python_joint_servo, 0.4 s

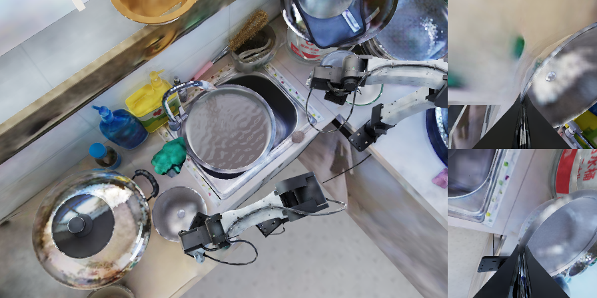R joints 38 77 62 -80 21 10, 188 -157 144, 16 -33 -93, 46 -81 36, 7. L joints 71 85 47 -41 14 -46, 130 476 52, 30 10 -95, 86 41 31, 3. Camera 47 451 1167, 21 -17 -96, -63 -77 0
right.servo_j([0.671, 1.340, 1.077, -1.390, 0.361, 0.178])
right.gripper.move(0.007)
left.servo_j([1.233, 1.476, 0.820, -0.709, 0.250, -0.803])
left.gripper.move(0.003)

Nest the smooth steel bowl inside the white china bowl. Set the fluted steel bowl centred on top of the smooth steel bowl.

right.servo_j([0.515, 1.109, 0.928, -1.492, 0.361, 0.287])
right.gripper.move(0.000)
left.gripper.move(0.000)
